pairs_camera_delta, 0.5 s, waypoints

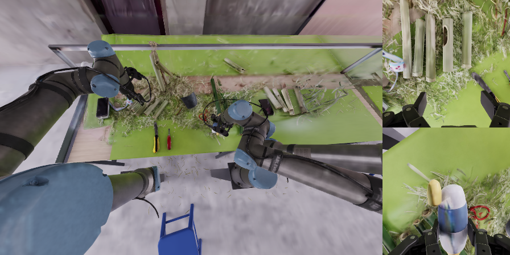R 175 -26 709, -6 15 99, -90 -44 1, 48. L -337 -157 663, -3 38 93, 89 43 -14, 87. Camera 760, 4 -38 -92

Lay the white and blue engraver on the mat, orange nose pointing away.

R: position x=-117 y=+71 z=+6 rotation rx=+5.3 ry=-13.0 rz=-22.5 grip=-41 | L: position x=+0 y=+0 z=+0 rotation rx=-0.1 ry=+0.0 rz=+0.0 grip=+1
